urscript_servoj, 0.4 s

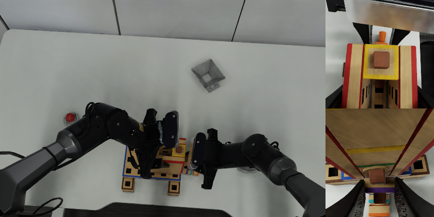R joints 22 98 -44 61 39 -113, 253 -68 95, 5 63 -78, 100 -6 1, 31. L joints -39 96 -70 -29 51 66, 250 1 175, 1 -51 -86, -100 -2 0, 63. Camera 28 -14 943, 40 4 -92, 9 -100 0
servoj([0.3841, 1.7088, -0.7738, 1.0715, 0.6819, -1.9772]) # right
rq_move(176) # right
servoj([-0.6724, 1.6774, -1.2219, -0.5006, 0.8947, 1.1542]) # left
rq_move(94) # left

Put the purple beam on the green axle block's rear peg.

servoj([0.2976, 1.6655, -0.8094, 0.9614, 0.8223, -1.9841]) # right
rq_move(255) # right
servoj([-0.6743, 1.6821, -1.2186, -0.4883, 0.8972, 1.1547]) # left
rq_move(197) # left
